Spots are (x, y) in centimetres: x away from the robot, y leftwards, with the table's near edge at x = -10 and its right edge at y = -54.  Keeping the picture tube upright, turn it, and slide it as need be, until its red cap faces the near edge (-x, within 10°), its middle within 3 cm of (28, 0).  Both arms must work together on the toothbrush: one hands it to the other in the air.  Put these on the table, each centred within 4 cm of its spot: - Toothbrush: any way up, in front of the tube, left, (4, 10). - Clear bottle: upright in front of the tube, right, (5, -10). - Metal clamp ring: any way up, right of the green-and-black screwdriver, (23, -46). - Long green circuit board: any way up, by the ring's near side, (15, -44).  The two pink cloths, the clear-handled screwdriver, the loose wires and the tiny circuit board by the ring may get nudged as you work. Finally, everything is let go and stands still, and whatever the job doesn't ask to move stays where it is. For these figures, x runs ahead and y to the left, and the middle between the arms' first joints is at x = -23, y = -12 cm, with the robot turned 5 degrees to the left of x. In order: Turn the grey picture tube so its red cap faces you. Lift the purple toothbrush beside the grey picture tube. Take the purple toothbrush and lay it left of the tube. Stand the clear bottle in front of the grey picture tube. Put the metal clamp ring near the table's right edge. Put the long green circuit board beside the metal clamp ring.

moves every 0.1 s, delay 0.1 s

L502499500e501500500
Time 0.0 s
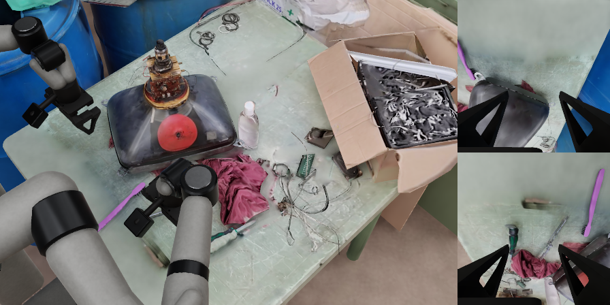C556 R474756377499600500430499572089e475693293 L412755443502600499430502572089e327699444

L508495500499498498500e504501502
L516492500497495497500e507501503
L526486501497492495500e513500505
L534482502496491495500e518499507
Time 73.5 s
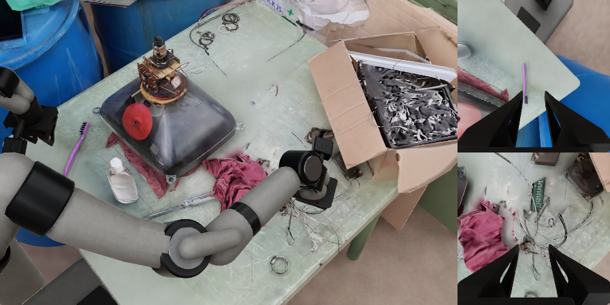C556 R543767401492590542595520476053e481696333 L394755428502600502402501518037e326645427

R508503547508501489500e492525523
R507506561512502487500e486534531
R504510562514505487500e480538535
R503515551513509489500e476538534
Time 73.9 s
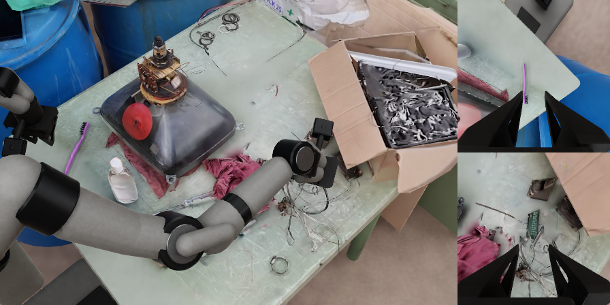C556 R549766418508584554596507474053e478704341 L394755428502600502402501518037e326645427

R503518536510511492500e475533531
R499518525507509495500e477525526
R497513515504506497500e485515516
R498507506501503499500e493507506
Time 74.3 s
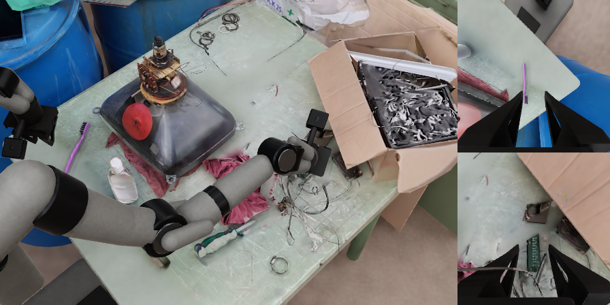C556 R551772431524575562592501462053e470716352 L394755428502600502402501518037e326645427

hold
R503499498
hold
hold
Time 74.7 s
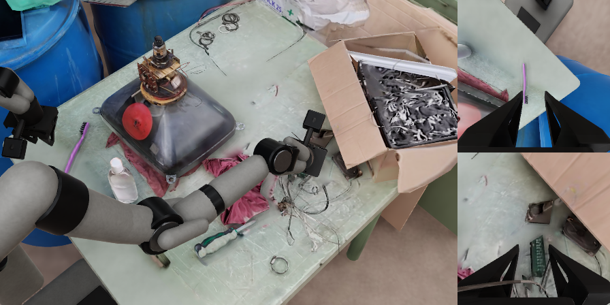C556 R550774432525575562592502460053e468717354 L394755428502600502402501518037e326645427

R503504501501499498494
R505507502502499498494
R504511500
R502509502501500499500
R501500506
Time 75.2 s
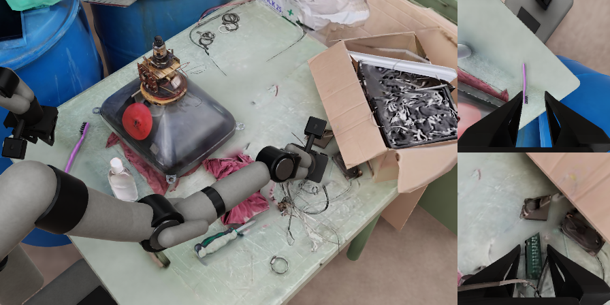C556 R552778431526574562592501461047e468716355 L394755428502600502402501518037e326645427

R502500504
R502502502
R501503501
R500502502
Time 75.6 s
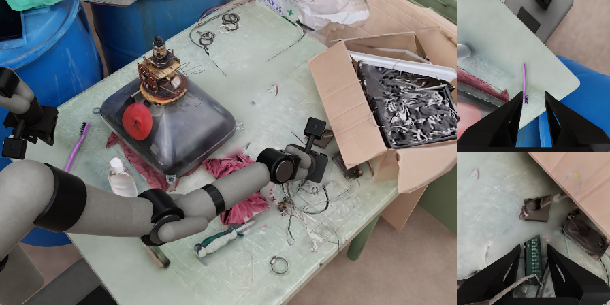C556 R552779432526573563592500461047e469714356 L394755428502600502402501518037e326645427

R501502502
R500504501
R499504501
hold
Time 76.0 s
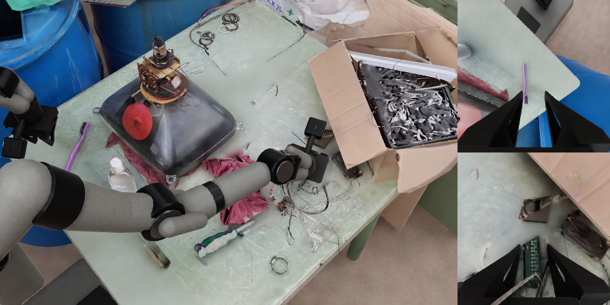C556 R553779432527573563592500461047e469712358 L394755428502600502402501518037e326645427

R499502501
hold
R498501501
hold
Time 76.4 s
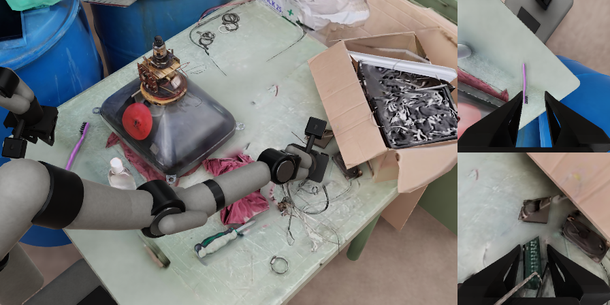C556 R553779432527572563592500461047e469711359 L394755428502600502402501518037e326645427

hold
hold
hold
R500500499501500501495
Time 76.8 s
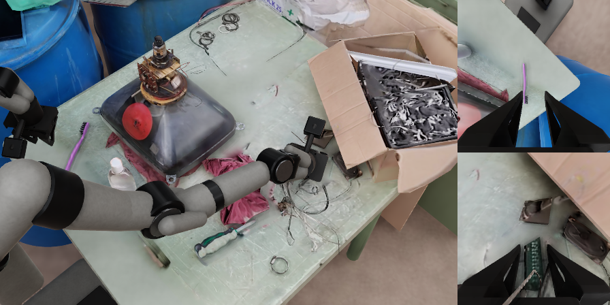C556 R553779433527572564592499461047e469712359 L394755427502600502402501518037e326645427

R500500499501500501495
R500500500500500500492
R500500499500500500492
R500500499500499500492
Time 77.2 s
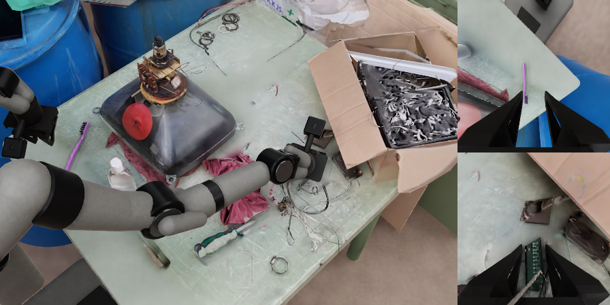C556 R552779433527572564592500461039e469712359 L394755427502600502402501518037e326645427

R500500499500500500492
R501498500500500500492
R500500500500500500492
R501499501500500499492
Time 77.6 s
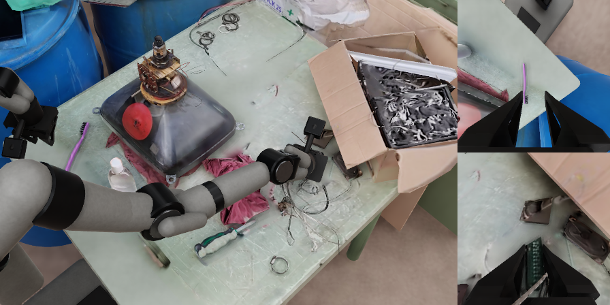C556 R552779433527572564592500461029e469712358 L394755427502600502402501518037e326645427

R500500500500500500495
R500500500500500500495
R501497500500500500506
R501495501
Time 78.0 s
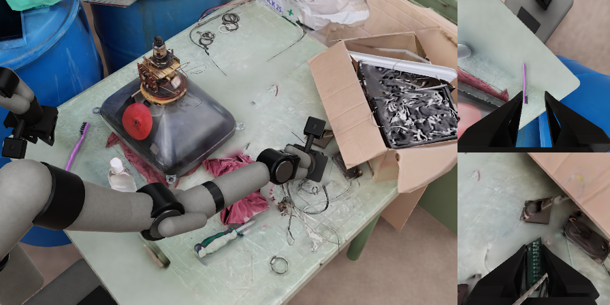C556 R552779433527572564592500461029e469713358 L394755427502600502402501518037e326645427

R500493500
R499490500
R499494499
R499501498
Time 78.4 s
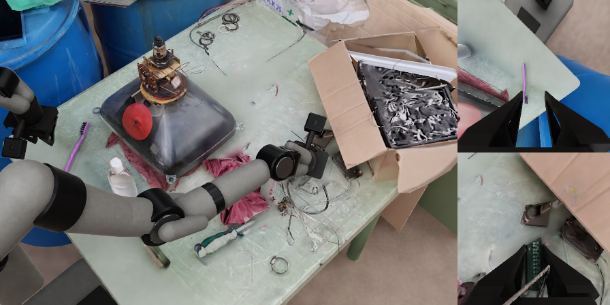C556 R553776433528572564592499461029e469714356 L394755427502600502402501518037e326645427

R498502500
R498501501
R498501501
R498501501
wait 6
R501498498e500503497
R501493495e498510491
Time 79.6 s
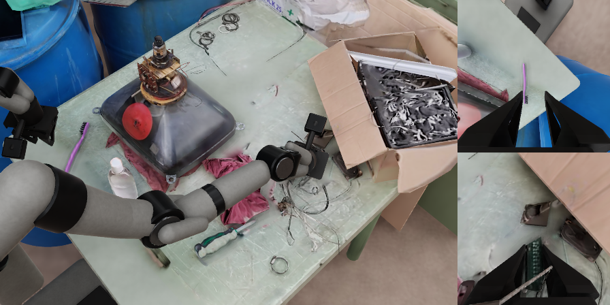C556 R552776433527572564592500461029e468716355 L394755427502600502402501518037e326645427

R499488491500501499500e496518484
R496483488e495522478
R490485487e494522476
R487489488e494519479
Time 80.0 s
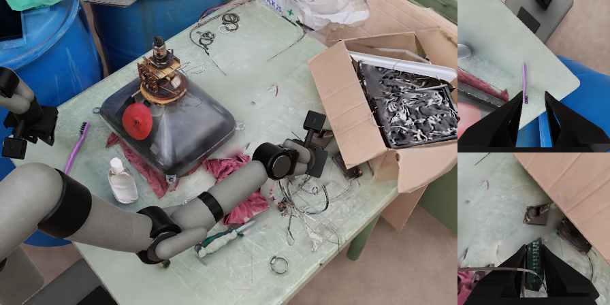C556 R551771430528571564592500461029e467721350 L394755427502600502402501518037e326645427

R489494492e496512486
R494499496e498505493
R500500497
R502499498
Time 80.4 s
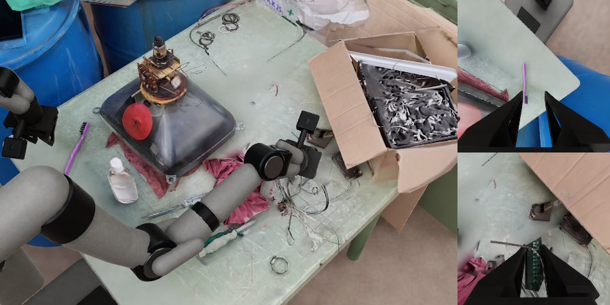C556 R546769428527572564592500461029e465726345 L394755427502600502402501518037e326645427

R502498499
R502498500
R502498499
R502498499
R502498500
hold
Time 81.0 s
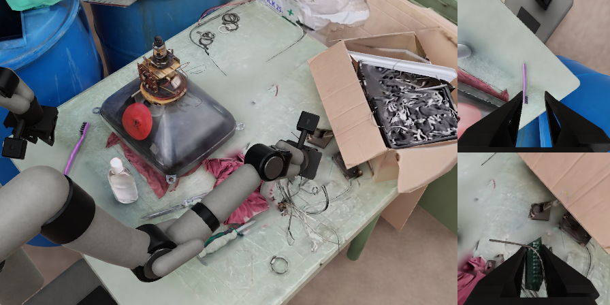C556 R547768428528572564592500461029e465726344 L394755427502600502402501518037e326645427

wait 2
R501496500500498500500e503497497
R503484501501495498500e509492491
R505468502502490496500e517483483
R506453500503486495500e524473475
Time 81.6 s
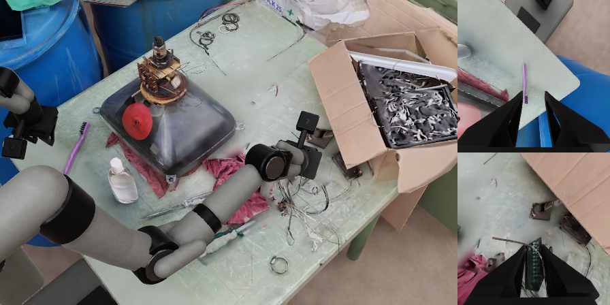C556 R546767428525572565593500464029e468723342 L394755427502600502402501518037e326645427

R505440497503483494500e528464469
R502438489501482494500e528456464
R497442481499482496500e525450461
R492446475498484498500e520446460
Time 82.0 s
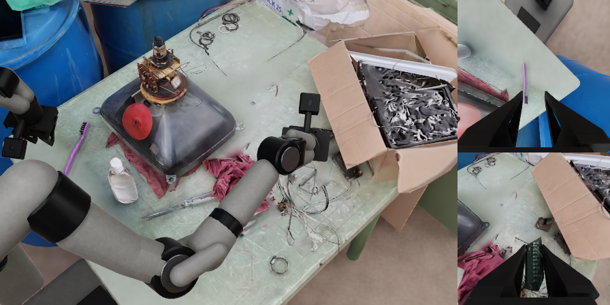C556 R546750427514569571599496484029e476713332 L394755427502600502402501518037e326645427

R491449470498486500500e514445461
R490453468499488501500e508447464
R492459468499491501500e503454469
R494468473498494501500e499464476
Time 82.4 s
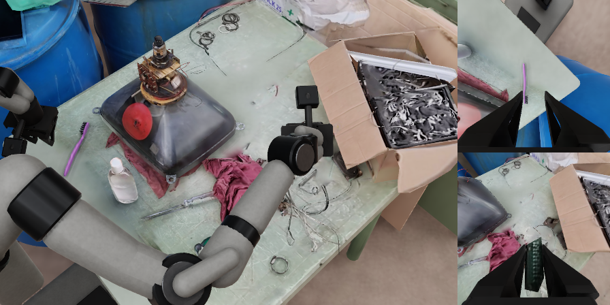C556 R540731415497571570600499505029e482691316 L394755427502600502402501518037e326645427

R495483483498497501500e499478486
R497493494e499491494
R496499501
R498499502
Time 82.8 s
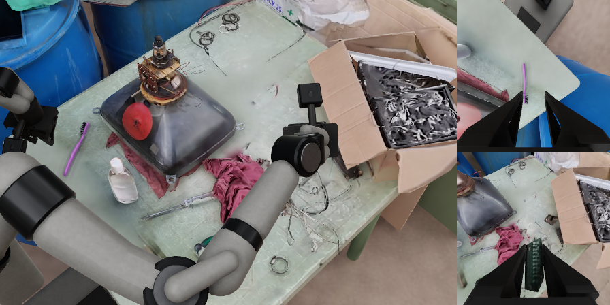C556 R539724409495573568600500508029e482682311 L394755427502600502402501518037e326645427

R498498502
R498499501
R498499501
R498499502
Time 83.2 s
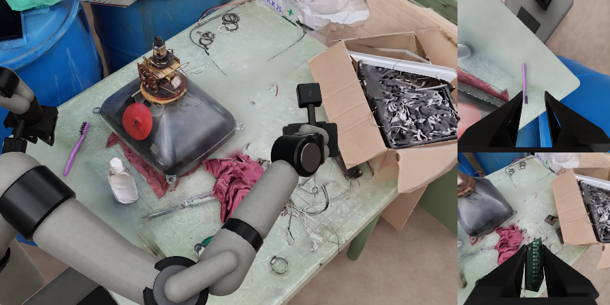C556 R539724409494573569600499509029e482682311 L394755427502600502402501518037e326645427

hold
hold
hold
hold
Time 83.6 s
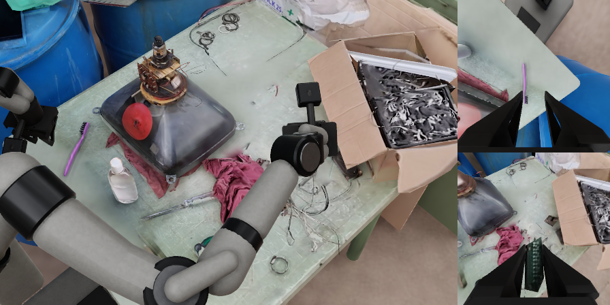C556 R538724409494572569600499509029e482682310 L394755427502600502402501518037e326645427

hold
R500505497e499500497
R497520490499500498500e497499490
R492540480498500496500e494497481
R487559466497502496500e491494472
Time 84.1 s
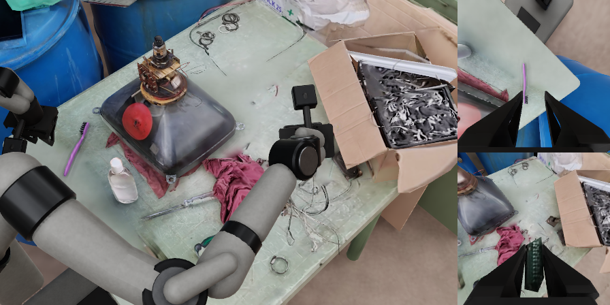C556 R537725409493572569599498511029e481682310 L394755427502600502402501518037e326645427

R480567454498505498500e488490468
R474567444499508499500e485485466
R471561435500513501500e483481467
R471552430501517502500e482478472
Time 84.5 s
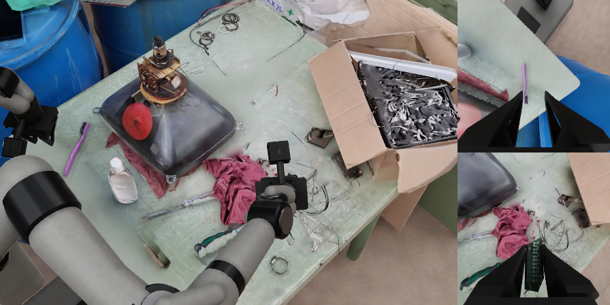C556 R526753392500572569600496505029e476678297 L394755427502600502402501518037e326645427

R474541430500520503500e483476477
R479528435499520503500e485477484
R486516449499517501500e488481489
R495506467499512499500e493487494
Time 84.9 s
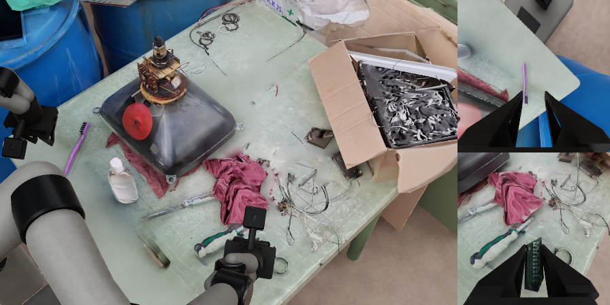C556 R513770367513572568598501480029e470670289 L394755427502600502402501518037e326645427

R501500487500506499500e497494498
R501500497
hold
R502500499
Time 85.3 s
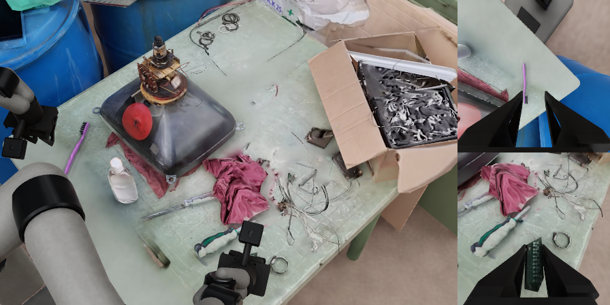C556 R512770361518572567596501473029e468667287 L394755427502600502402501518037e326645427

R502499499
R502500499
hold
R501508499
R501515499
R500519499
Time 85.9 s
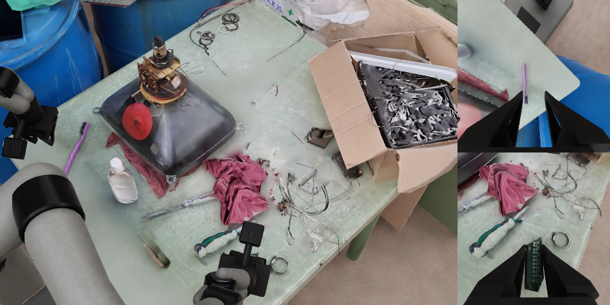C556 R513771361519572567596501472029e468668288 L394755427502600502402501518037e326645427

R499518500
R501513502
R502510501
R501506501499499499518
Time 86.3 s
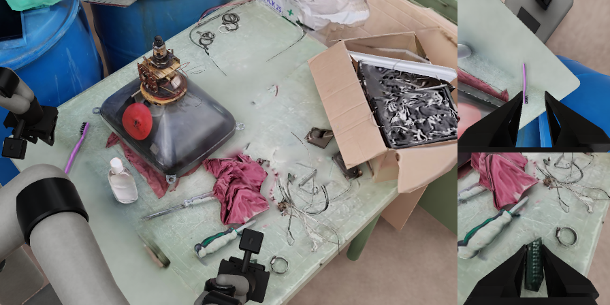C556 R512778361519572567596502471029e470673288 L394755427502600502402501518037e326645427

R501502500499499498518
R501500501500499498513
hold
hold
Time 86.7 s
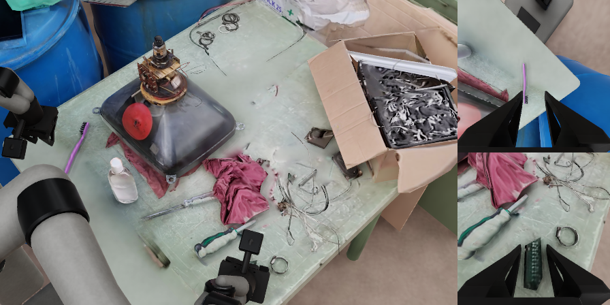C556 R513779361520572566596501471045e470674288 L394755427502600502402501518037e326645427

hold
hold
R500492499
R500485497
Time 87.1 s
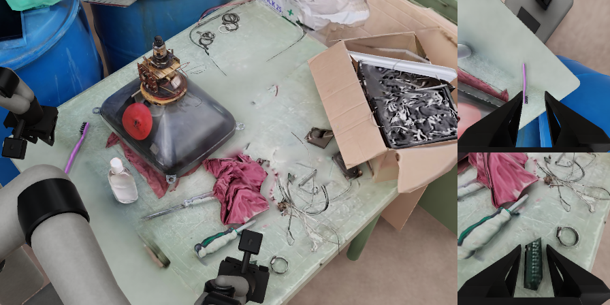C556 R512779361519572566596500472045e470674288 L394755427502600502402501518037e326645427

R499480495
R500477495
R499478496
R499480496
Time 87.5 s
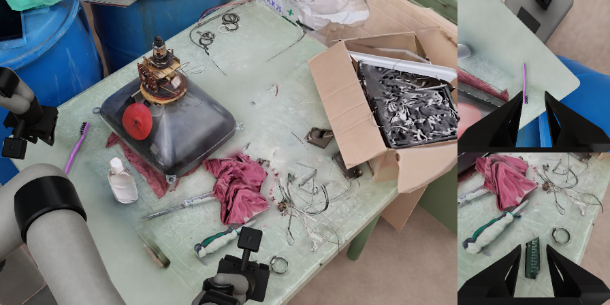C556 R512773359520572566596499472045e469669287 L394755427502600502402501518037e326645427

R499488497
R499495499
R498499500
R497499500
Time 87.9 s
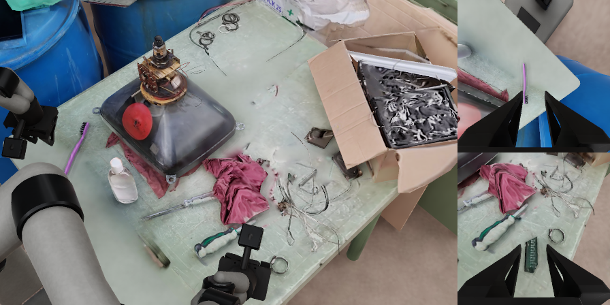C556 R513768358521572566596498472045e467664287 L394755427502600502402501518037e326645427

R497499500
R497499501
hold
hold
hold
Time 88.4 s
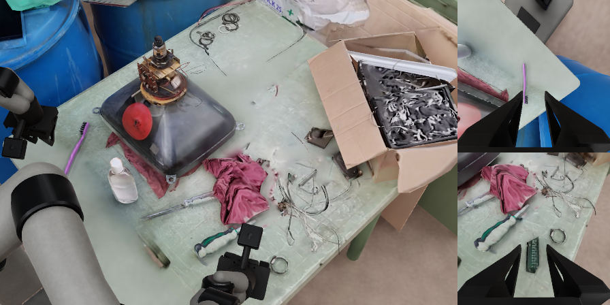C556 R512768358520572566596499472045e467664287 L394755427502600502402501518037e326645427

hold
hold
hold
hold
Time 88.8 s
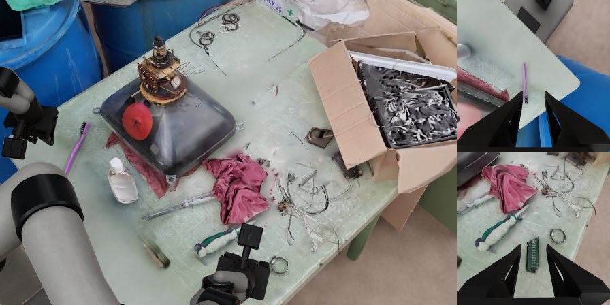C556 R512768358520572566596500472045e467664287 L394755427502600502402501518037e326645427

hold
hold
hold
hold
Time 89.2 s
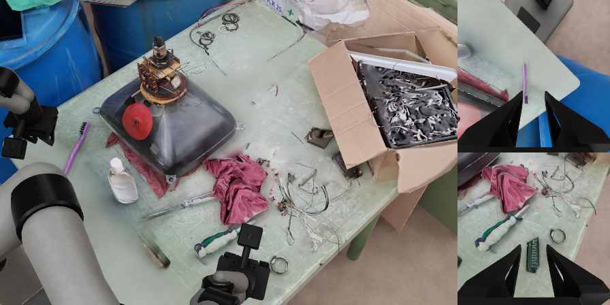C556 R512768358520572566596500472045e467664287 L394755427502600502402501518037e326645427

hold
hold
hold
hold
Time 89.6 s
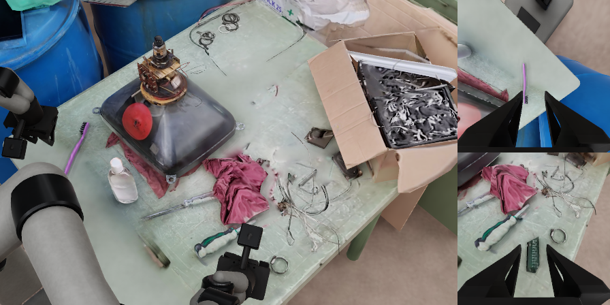C556 R512768358520572566596500472045e467664287 L394755427502600502402501518037e326645427

done
